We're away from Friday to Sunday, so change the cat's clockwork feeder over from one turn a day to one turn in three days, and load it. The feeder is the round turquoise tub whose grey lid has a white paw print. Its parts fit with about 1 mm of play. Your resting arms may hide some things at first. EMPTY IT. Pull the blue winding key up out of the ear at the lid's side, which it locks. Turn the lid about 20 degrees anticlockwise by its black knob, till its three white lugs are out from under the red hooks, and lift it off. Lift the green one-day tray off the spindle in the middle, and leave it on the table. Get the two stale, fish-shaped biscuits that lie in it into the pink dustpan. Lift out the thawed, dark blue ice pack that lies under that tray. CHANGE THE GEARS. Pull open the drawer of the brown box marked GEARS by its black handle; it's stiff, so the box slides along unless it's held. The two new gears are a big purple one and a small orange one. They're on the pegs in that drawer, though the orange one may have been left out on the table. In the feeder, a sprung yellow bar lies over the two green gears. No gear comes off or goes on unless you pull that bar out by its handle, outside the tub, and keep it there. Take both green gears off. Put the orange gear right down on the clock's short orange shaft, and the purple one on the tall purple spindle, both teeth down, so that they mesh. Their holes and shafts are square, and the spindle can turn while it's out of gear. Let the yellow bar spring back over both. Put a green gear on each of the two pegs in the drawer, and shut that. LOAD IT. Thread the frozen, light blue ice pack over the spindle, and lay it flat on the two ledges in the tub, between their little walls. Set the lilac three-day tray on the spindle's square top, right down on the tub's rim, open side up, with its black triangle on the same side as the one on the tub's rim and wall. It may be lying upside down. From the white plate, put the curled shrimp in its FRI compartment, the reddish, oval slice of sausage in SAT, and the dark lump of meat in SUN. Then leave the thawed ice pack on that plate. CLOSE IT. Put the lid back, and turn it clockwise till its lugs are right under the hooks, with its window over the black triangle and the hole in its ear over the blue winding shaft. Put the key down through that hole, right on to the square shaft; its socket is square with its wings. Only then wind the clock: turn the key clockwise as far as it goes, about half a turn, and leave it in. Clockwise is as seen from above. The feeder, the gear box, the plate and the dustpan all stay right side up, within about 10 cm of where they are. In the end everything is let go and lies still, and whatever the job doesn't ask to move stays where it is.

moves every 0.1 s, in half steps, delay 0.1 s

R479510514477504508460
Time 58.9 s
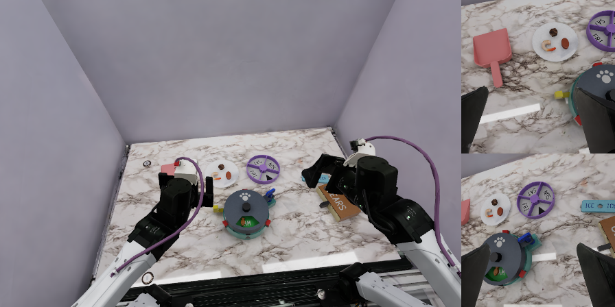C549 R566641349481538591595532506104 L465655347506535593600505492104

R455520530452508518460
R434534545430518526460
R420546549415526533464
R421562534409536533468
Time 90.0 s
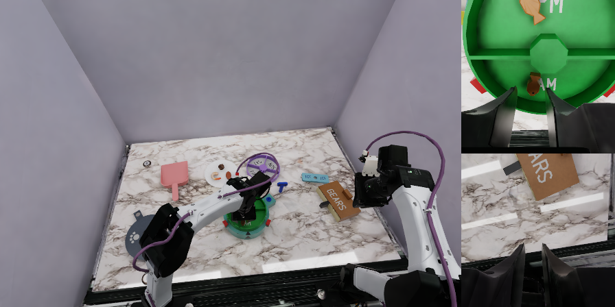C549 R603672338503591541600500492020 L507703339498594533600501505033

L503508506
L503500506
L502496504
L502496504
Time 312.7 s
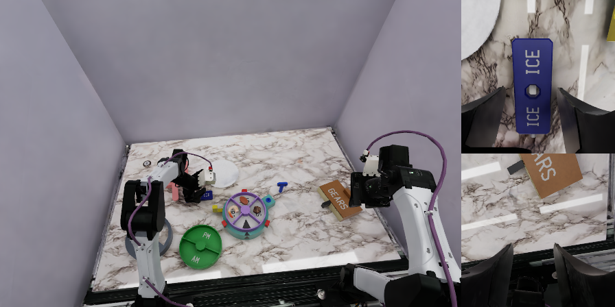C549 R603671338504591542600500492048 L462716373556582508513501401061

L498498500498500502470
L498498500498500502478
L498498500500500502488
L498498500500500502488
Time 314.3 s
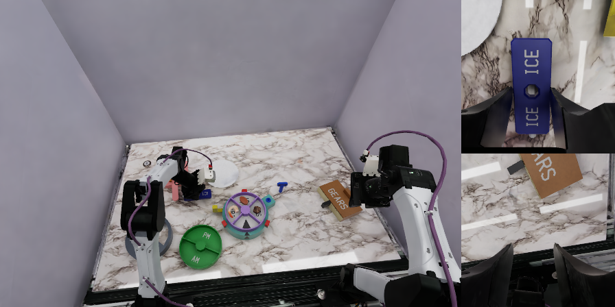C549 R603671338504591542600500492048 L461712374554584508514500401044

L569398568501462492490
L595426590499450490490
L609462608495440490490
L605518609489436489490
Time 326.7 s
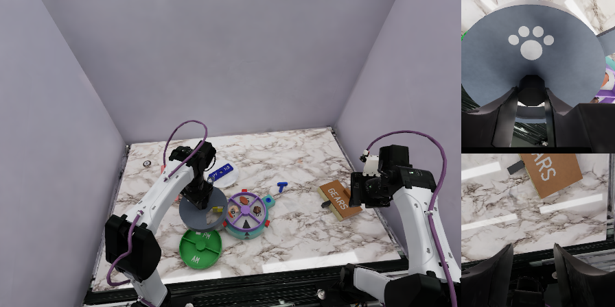C549 R603671338504591542600500492048 L473678343484598515565499576030

L654496535498568502490
L636514525498558502490
L619524518498550502490
L578526507498536500490
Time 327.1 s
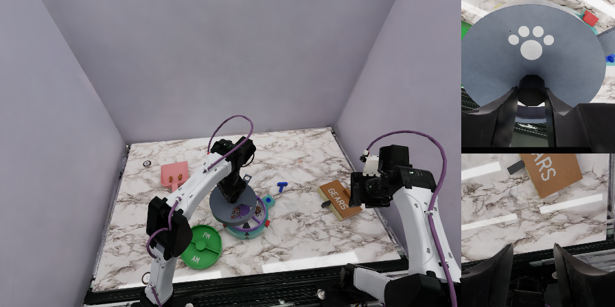C549 R603671338504591542600500492048 L499681350489597519587500550030

L548522504498524500490
L522516500500512498490
L514512501502506494490
L512506503502504494490
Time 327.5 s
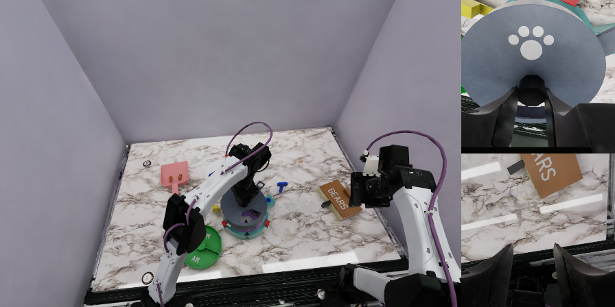C549 R603671338504591542600500492048 L508687349489598518592503539030

L508498503502502494490
L507482507505502492490
L505480506505502492490
L503480506505502492490
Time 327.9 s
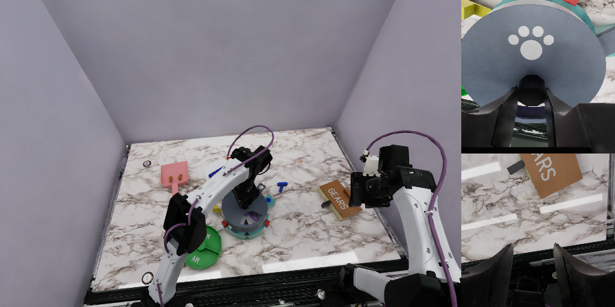C549 R603671338504591542600500492048 L508690349489598518592504538030

L504480504504502494490
L502482502502502494490
L502482502
L500482502
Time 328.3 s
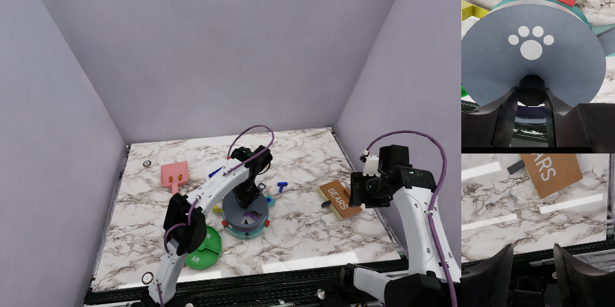C549 R603671338504591542600500492048 L509690349490598518593503538030

L500482502
L500482504
L500484504
L500488504
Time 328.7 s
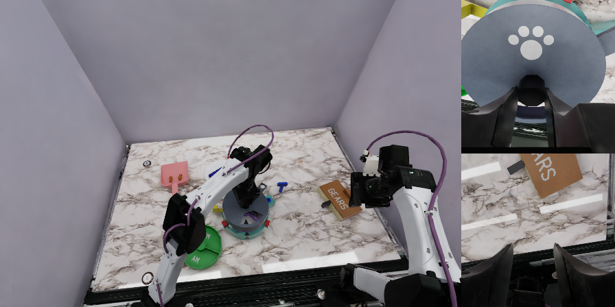C549 R603671338504591542600500492048 L509689349491598519593501537030

L500494502
hold
hold
hold
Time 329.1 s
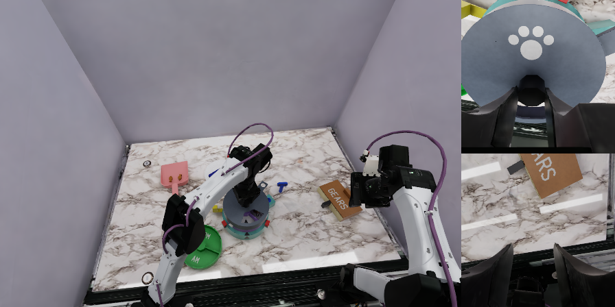C549 R603671338504591542600500492048 L509688349492598520593500537030

L498506498
L498512498500496502490
L498512498
L498512498
L496512500
L496512500
L496510500
L498506502
L500502504
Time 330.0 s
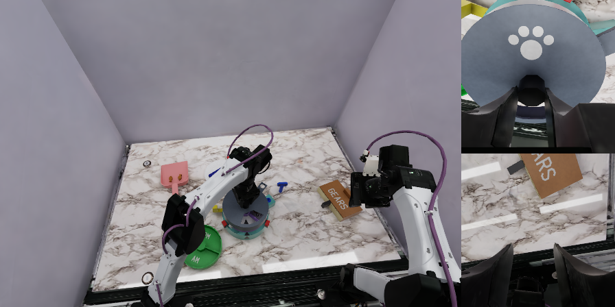C549 R603671338504591542600500492048 L509689349491598519593501537030

hold
hold
hold
hold
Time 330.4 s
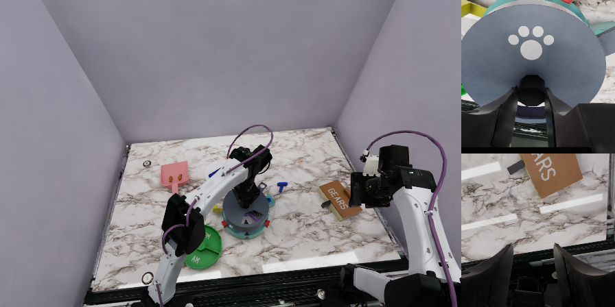C549 R603671338504591542600500492048 L509689349491598519592501538030

L500504502
L500510502502500500490
L500514500
L500518500
L500516502
L502514504
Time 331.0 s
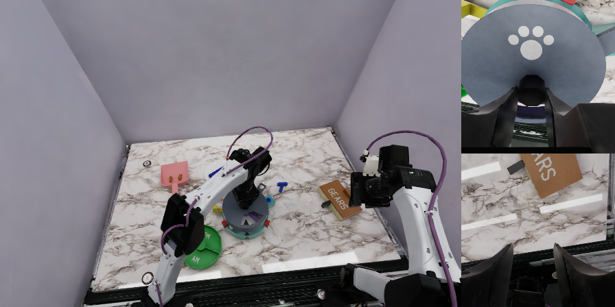C549 R603671338504591542600500492048 L509691349491598519592501539030

L502514502
L502514502
L502508502
L500504502
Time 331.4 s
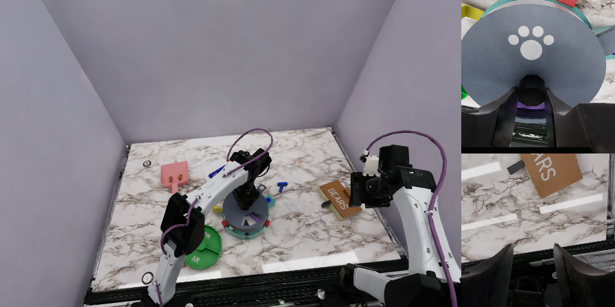C549 R603671338504591542600500492048 L509693349491598519592501539030

hold
hold
hold
hold
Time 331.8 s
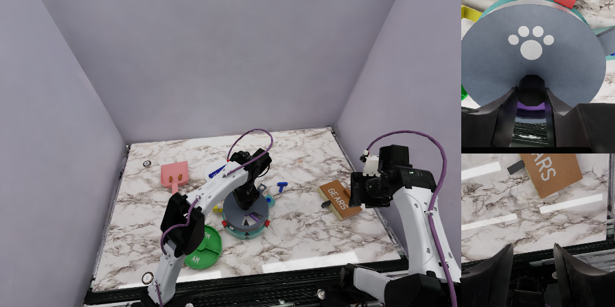C549 R603671338504591542600500492048 L509693349492598520592500539030

L498506500
L500512500
L500516500
L502520500
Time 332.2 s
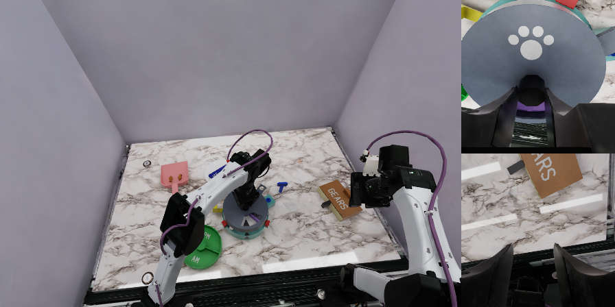C549 R603671338504591542600500492048 L509694349491598520592500539030

L502518502
L502520502
L502514502
L502508502
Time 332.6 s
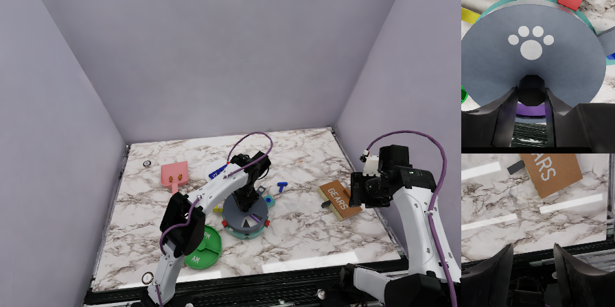C549 R603671338504591542600500492048 L509697349491598520592500539030

L502504502
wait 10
L502502500500512500490
L502502498500522500490
L504502498500532500490
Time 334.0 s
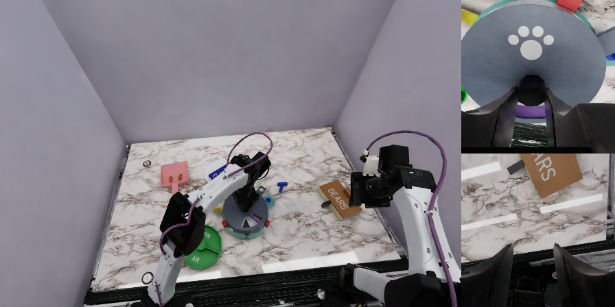C549 R603671338504591542600500492048 L509697349492598520592500538030

L504502498500538500490
L506502499500542500490
L506502497500544500490
L508502497500546500490
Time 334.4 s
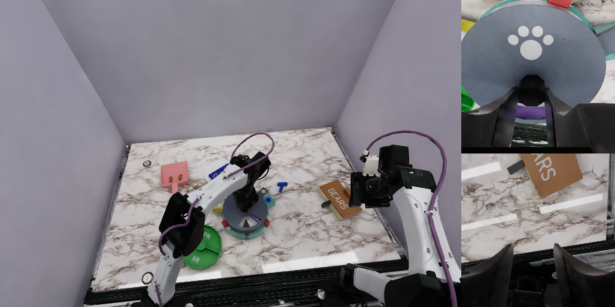C549 R603671338504591542600500492048 L509697349494597522597500526030

L508502497498548500490
L508502497498550500490
L508502495498550500490
L508504495498538500490
